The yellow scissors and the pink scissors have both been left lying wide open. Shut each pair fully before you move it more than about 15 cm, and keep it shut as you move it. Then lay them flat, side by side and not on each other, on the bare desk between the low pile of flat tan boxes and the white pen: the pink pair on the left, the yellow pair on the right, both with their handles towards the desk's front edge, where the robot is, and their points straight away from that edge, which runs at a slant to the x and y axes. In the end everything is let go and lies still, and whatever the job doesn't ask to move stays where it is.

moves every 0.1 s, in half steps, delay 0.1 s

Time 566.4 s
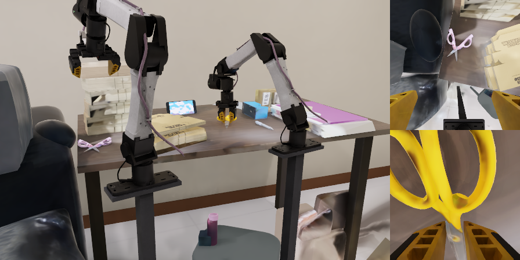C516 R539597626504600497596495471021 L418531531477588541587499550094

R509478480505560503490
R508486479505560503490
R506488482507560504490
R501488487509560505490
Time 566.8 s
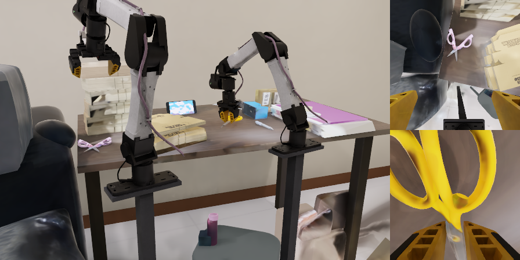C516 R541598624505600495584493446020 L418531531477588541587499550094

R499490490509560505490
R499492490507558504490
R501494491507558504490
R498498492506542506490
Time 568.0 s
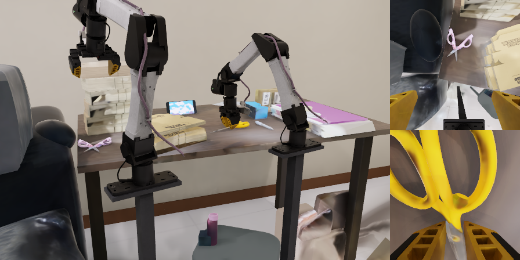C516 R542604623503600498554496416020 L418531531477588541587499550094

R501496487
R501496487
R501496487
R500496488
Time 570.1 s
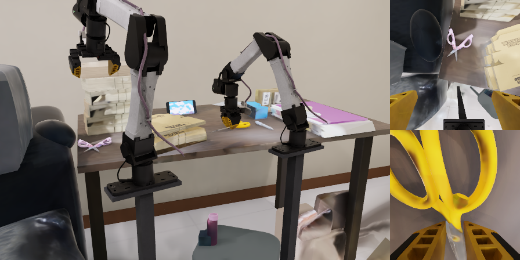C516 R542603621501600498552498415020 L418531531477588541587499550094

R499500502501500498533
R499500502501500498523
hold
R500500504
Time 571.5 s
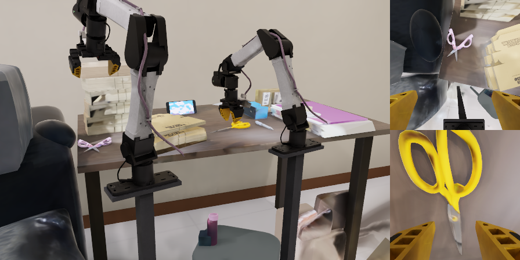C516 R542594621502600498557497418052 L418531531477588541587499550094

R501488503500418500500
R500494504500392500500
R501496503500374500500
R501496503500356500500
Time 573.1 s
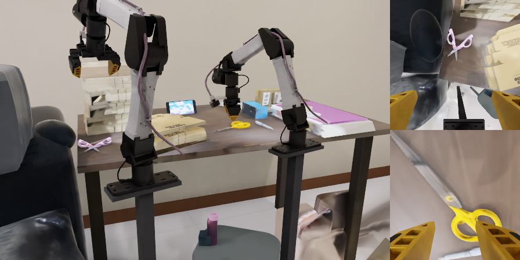C516 R542592622501600501485500599052 L418531531477588541587499550094

R497500498497426501500
R497500498496452502500
R497500498498472503500
R497500498498484503500
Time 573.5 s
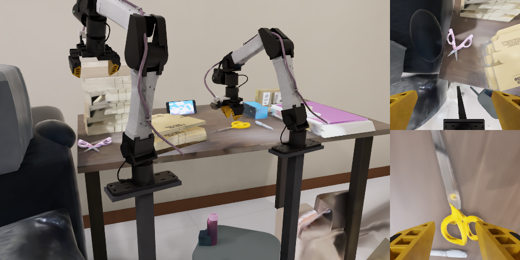C516 R542592622501600501452500588052 L418531531477588541587499550094

R497500498498492503500
R497500498
R497500498
hold
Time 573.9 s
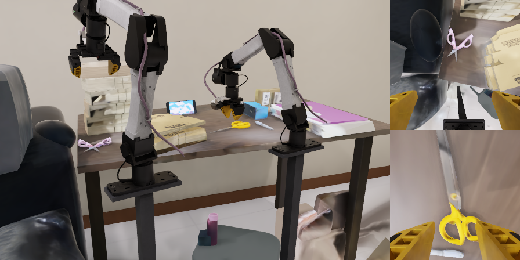C516 R542592622501600501448500586052 L418531531477588541587499550094

R497500498
hold
hold
hold
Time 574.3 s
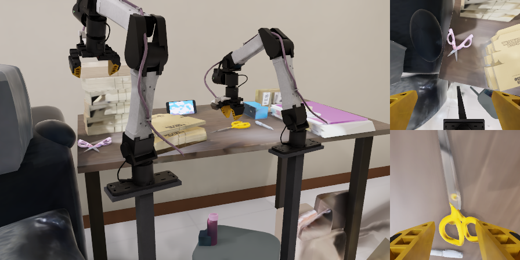C516 R542592622501600500447500585052 L418531531477588541587499550094

R498516496
R496532495
R500532493
R505540487496500495500
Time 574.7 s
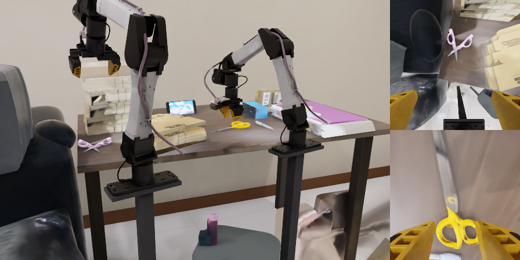C516 R541593622499600501447498585052 L418531531477588541587499550094

R506544490496500495500
R507548488494500494500
R507542488492500493500
R507544488492500493500
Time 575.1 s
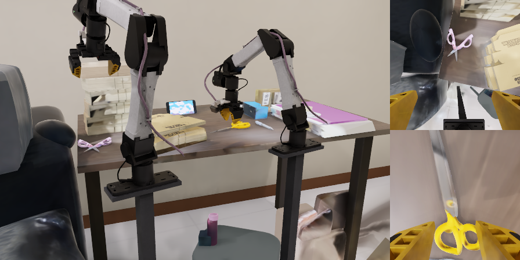C516 R541596622497600503448496585052 L418531531477588541587499550094

R509548489492500493500
R512550488491500492500
R513548486491500492500
R512548488492500493500
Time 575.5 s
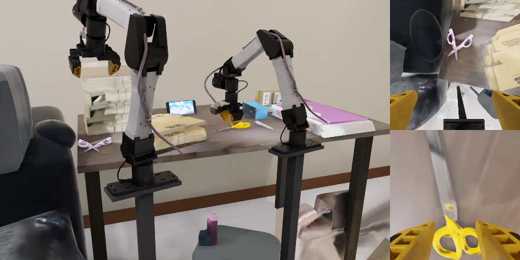C516 R541598623497600503447496585052 L418531531477588541587499550094

R512548488492500493500
R513542486492502490500
R513538486492502490500
R513534489491502492500
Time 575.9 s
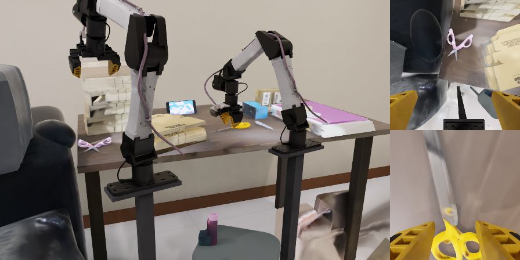C516 R541600623497600503447496585052 L418531531477588541587499550094

R512532488492502493500
R512532488492502493500
R512532488492500493500
R511526490492502493500
R506516494
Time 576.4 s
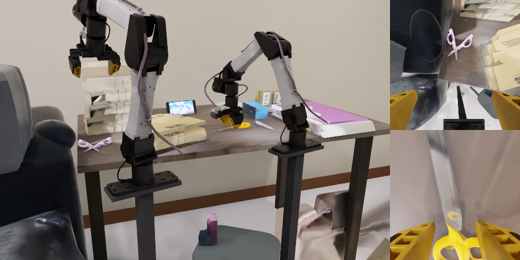C516 R542603621499600500447499585052 L418531531477588541587499550094

R503506499
hold
hold
hold
R503500502501500498480
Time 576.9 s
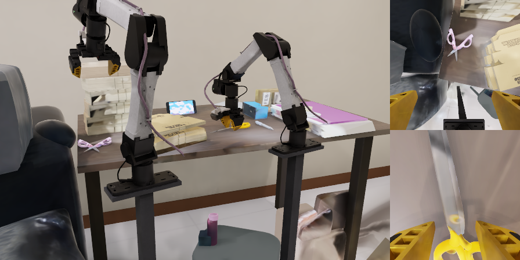C516 R542604621500600500447500585052 L418531531477588541587499550094

R504498505501500498480
R505498503499500497460
R502498504501500498467
R503498502500500500480
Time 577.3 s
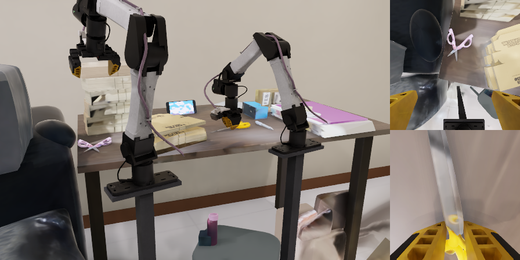C516 R542604622499600500447500585020 L418531531477588541587499550094

R503498502500500500480
R503498502501500498480
R503498502
R503498502
R503498502
R503498502
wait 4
R502476501
R502452501
R498448508502514504490
R488448521509530508490
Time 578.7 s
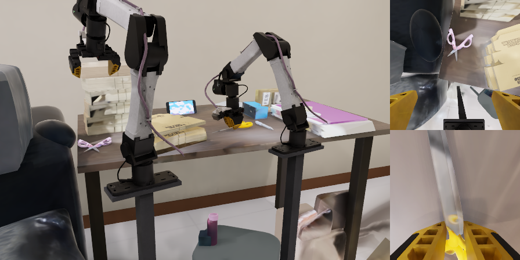C516 R544603619504600496448506585020 L418531531477588541587499550094

R488452521511544509490
R488454516511550509490
R488454516511554509490
R490452517513556510490
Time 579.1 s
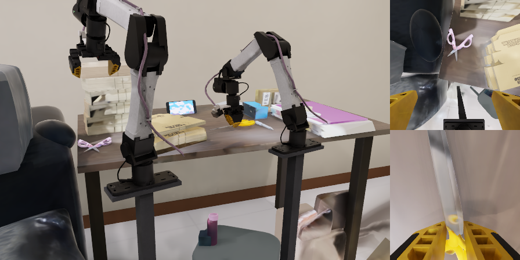C516 R545601620505600495465506593020 L418531531477588541587499550094

R492452518513558510490
R492454518513558510490
R493456517511558509490
R494458518511558509490
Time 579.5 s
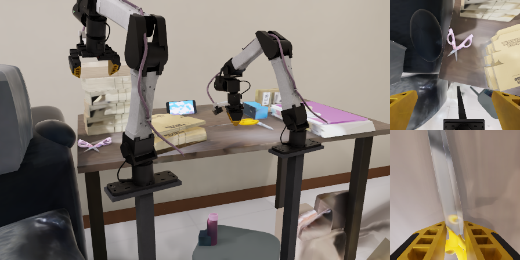C516 R546599620505600496491505600020 L418531531477588541587499550094

R494460518511558509490
R494460518513558510490
R495462516513558510490
R497464512511558509490
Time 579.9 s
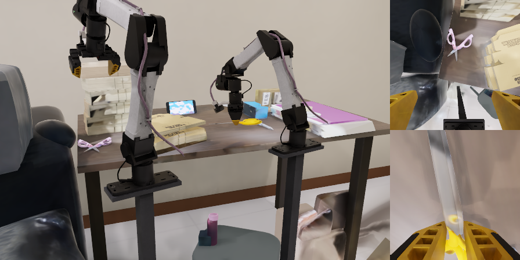C516 R548598621505600496519503598020 L418531531477588541587499550094

R500468512509558508490
R502472508510558506490
R503476506509558505490
R504478505508558507490
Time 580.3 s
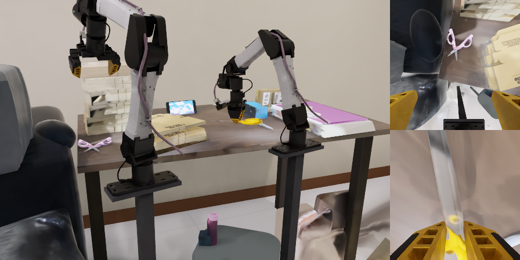C516 R549597622504600497545501589020 L418531531477588541587499550094

R504482505508558507490
R504484505508558507490
R501484505510556506490
R500484507510556506490
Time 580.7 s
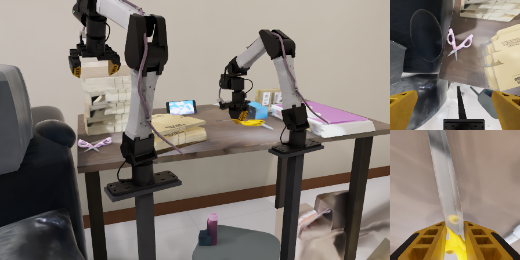C516 R551598622505600496568500573020 L418531531477588541587499550094

R498484508510558506490
R498486508509558508490
R498488508509558508490
R498488508509558508490
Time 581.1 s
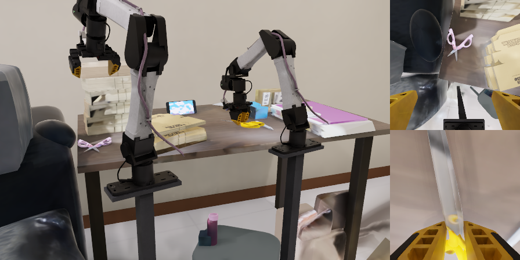C516 R553599622505600495585498552020 L418531531477588541587499550094

R495488509510556506490
R495490509510556506490
R495496509509540508490
R498500508509526508490
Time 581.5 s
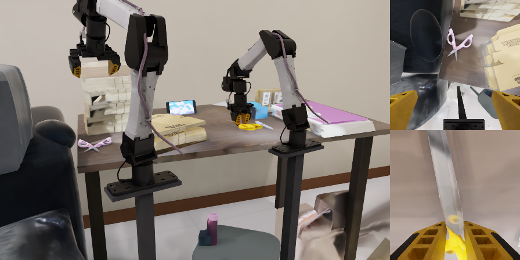C516 R554600622505600496596496528020 L418531531477588541587499550094

R496500507509514508490
R496500507508508507490
R496500507508506507490
R496502507506504506490
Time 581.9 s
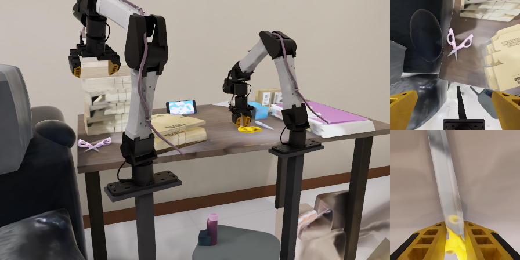C516 R554603622504600497598496521020 L418531531477588541587499550094

R496500507506504506490
R493496508506502506490
R494496506506502506490
R494496506506502506490
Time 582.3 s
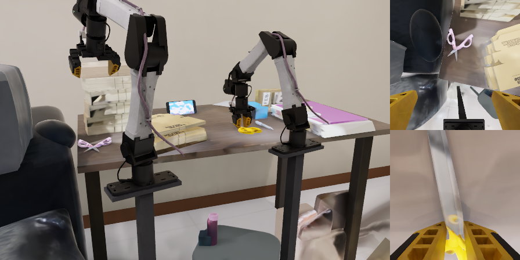C516 R555604622504600497598496520020 L418531531477588541587499550094

R494496506506502506490
R494496506506502506490
R494496506504502505490
R494496506504502505490
R494496506506502506490
R494496506506502506533
R494496506504502505533
R493496505504502505524
R491496499
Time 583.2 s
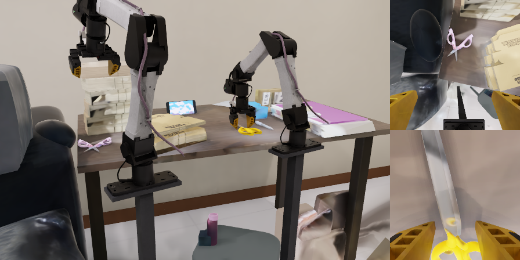C516 R555604623504600499598496519051 L418531531477588541587499550094

R491496499
R491496499
R493474500 L494518510498502499470
R493450500 L487538522495504497470
R496420502 L481560533491508495486
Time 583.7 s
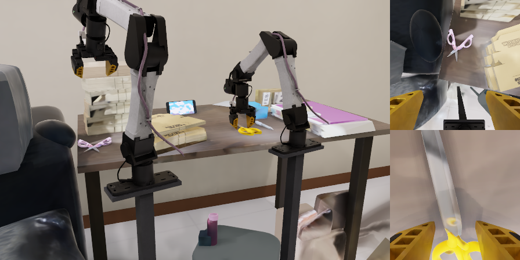C516 R555603622504600498598496519052 L418532532477588541587499550072

R495396513508502507500 L478572541488510493500
R492386518511502509500 L480578542485514494500
R492416518509502508500 L488554528490510497500
R499422513509502505500 L488554528490512497500
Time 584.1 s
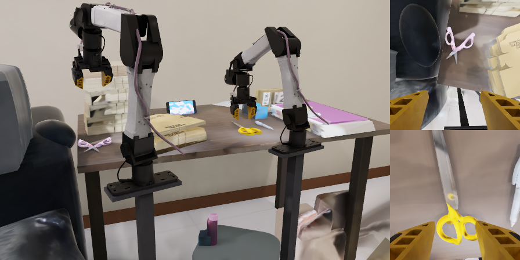C516 R556591622504600497598497518052 L414543538482591537588498547065

R507418509505504503500 L484558532489512498500
R511400509507504504500 L480574542486514496500
R503416515510504506500 L488562528486512496500
R504430514510502506500 L487560527488512497500
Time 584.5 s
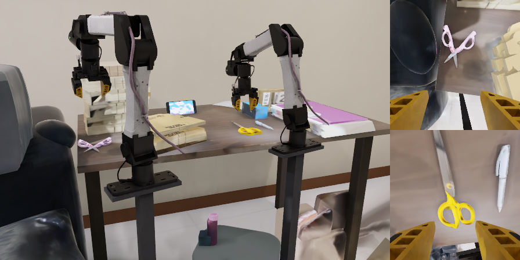C516 R557581621504600496599497517052 L411552543486593534590498543065

R505442507507502504500 L484562532489512498500
R509438505507502504500 L480578537488514497500
R504446509509502505500 L490566524488512497500
R501458510509500505500 L490564522488512497500
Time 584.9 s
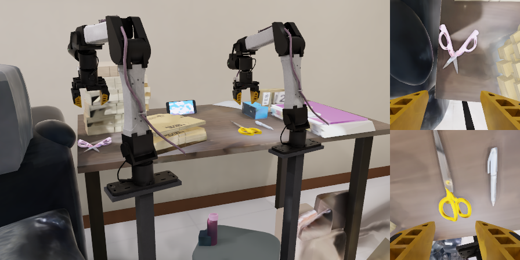C516 R558574622504600497599497516052 L408561549489595530592498540065

R500470507505500503500 L487564527489514498500
R500476504 L483580534486516496500
R499476506505500503500 L491564523488512497500
R500478504505500503500 L493558519489512498500
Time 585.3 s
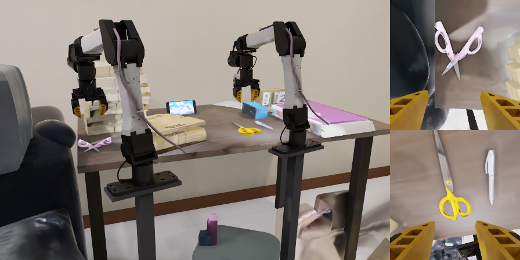C516 R558572622503600498599497515052 L405572553493597525594498535065

R500482504 L491552520492512502500
R501486503 L492560518489512498500
R501490503 L495560513489512498500
R500496500 L496546511491510499500
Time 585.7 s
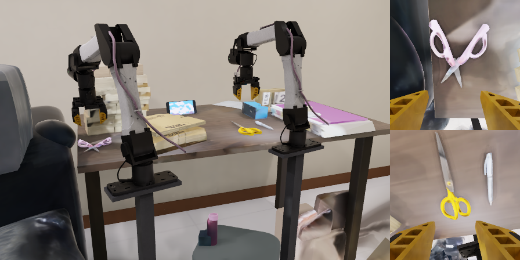C516 R558570623502600500599498515052 L404580556495598521595498532065

L498536508493508500500
L500534507493508500500
L499532506496508500500
L501530505496508500500
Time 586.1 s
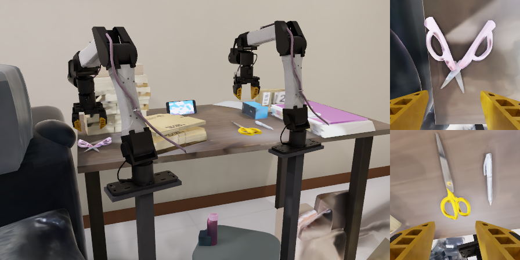C516 R558570623502600500599498515052 L403585557496598519595498530065

L501530503496506500500
L502532501494506499500
L503532502494506499500
L503526502496506500500
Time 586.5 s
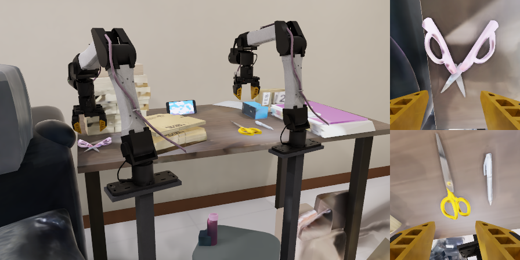C516 R558570623502600500599498515052 L403587558496598519596498529065

L504520500496506500500
L505516499496504500500
L504516500496504500500
L504516500496504500500
L504516500
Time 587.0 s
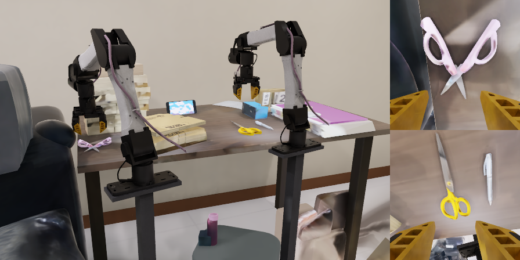C516 R558570623502600500599498515052 L403589558496598518596499528065

L503512499
L501508498
hold
hold
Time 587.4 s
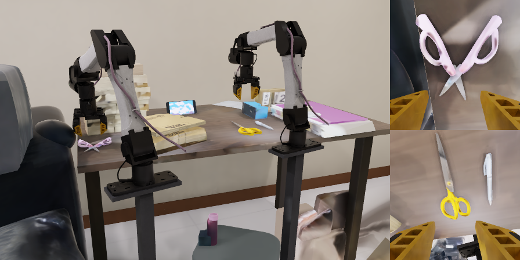C516 R558570623502600500599498515052 L403590558497599517596499527065

hold
hold
L500518504
L499538509
L502534504
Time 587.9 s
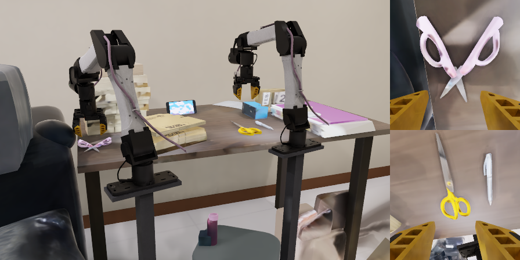C516 R558570623502600500599498515052 L402592559496598517597499526065

L504534500
L500526504
L499528506
L503522502
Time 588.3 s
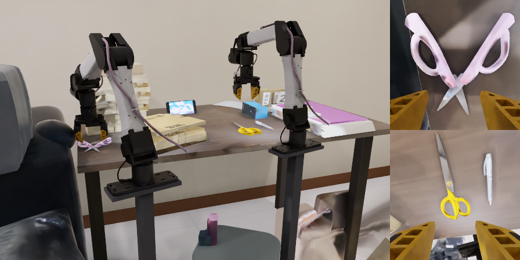C516 R558570623502600500599498515052 L402598560496598517597499525065

L502518501
L501514503
L499516502
L502518501
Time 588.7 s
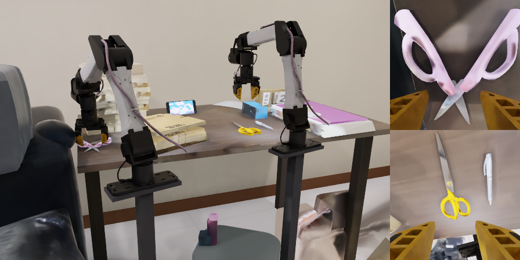C516 R558570623502600500599498515052 L403601560496599517597499525065

L502518501
L502516501
L500510500
L500504500
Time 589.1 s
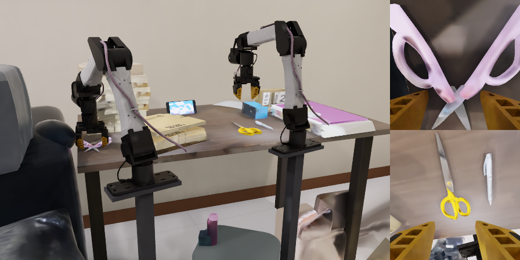C516 R558570623502600500599498515052 L403604560497599517597499525065

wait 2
L499500506500498500495
L498498511500498500495
L497498512
L495498516
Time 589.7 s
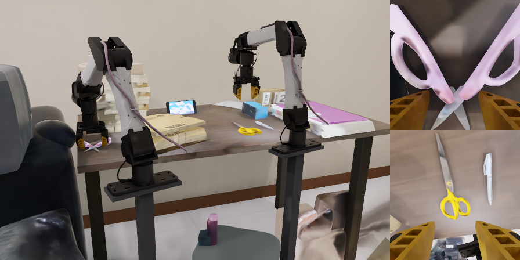C516 R558570623502600500599498515052 L403604560497599517597499525061

L493498519
L493498519501498498492
L495498516501496498492
L495498513500496500489
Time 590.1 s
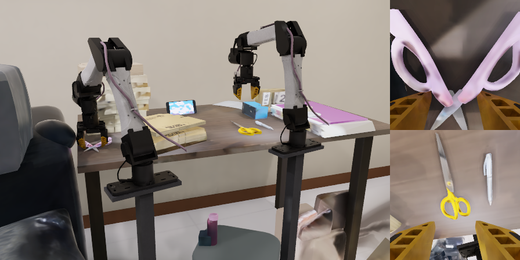C516 R558570623502600500599498515052 L403604562497599517597499524055

L494498510500496500492
L494498510500496500487
L492498509500496500491
L492498509500496500486
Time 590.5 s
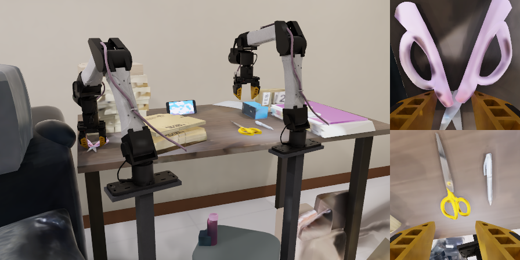C516 R558570623502600500599498515052 L403604563497599517597499523040

L493498508500494500490
L494498506500494500467
L494498506500494500471
L493498505500496500473
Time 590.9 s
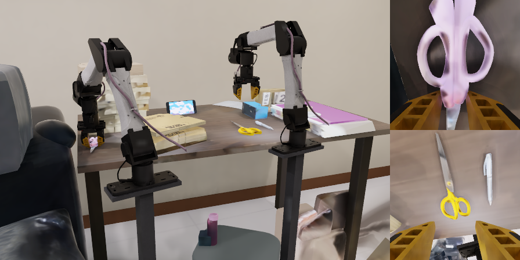C516 R558570623502600500599498515052 L403604563497599517597499524028

L495498504500496500473
L495498504500496500473
L496498502
hold
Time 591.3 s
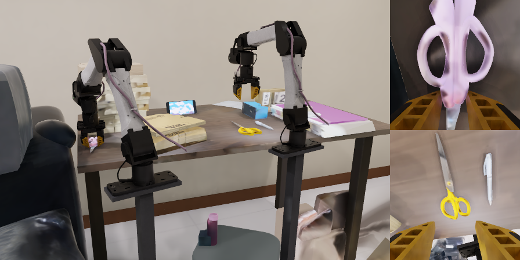C516 R558570623502600500599498515052 L402604564497599517597499525028

hold
hold
hold
L500476500
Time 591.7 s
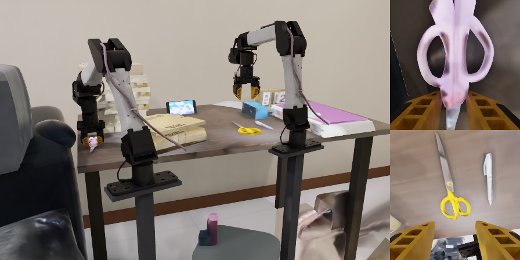C516 R558570623502600500599498515052 L402604564496599516597499526028

L502454501500502500490
L509416505503512502490
L514380513507522504490
L533356519512532507490
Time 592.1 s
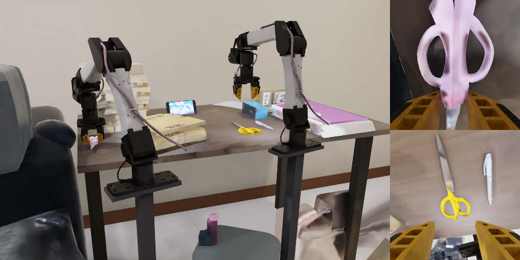C516 R558570623502600500599498515052 L404600561501600510597497525028

L544340528520540509490
L563364527520538509490
L573398522519536507490
L584426515514532504490
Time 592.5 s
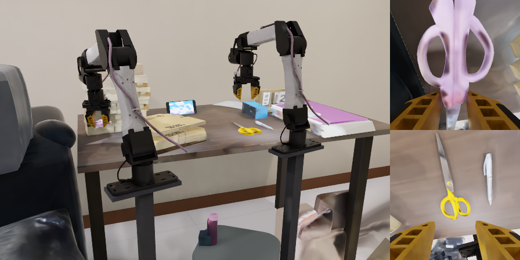C516 R558570623502600500599498515052 L411583564500599511600499509028

L560448508512524503490
L564458501512522500490
L576466493508522498490
L592466494508526498490
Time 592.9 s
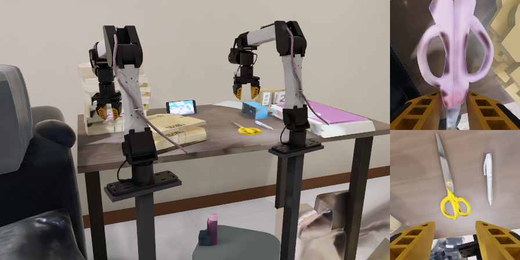C516 R558570623502600500599498515052 L421578566501599513600500497028

L572466496510522499490
L570470495508520498490
L577476492508522498490
L593478492506524497490
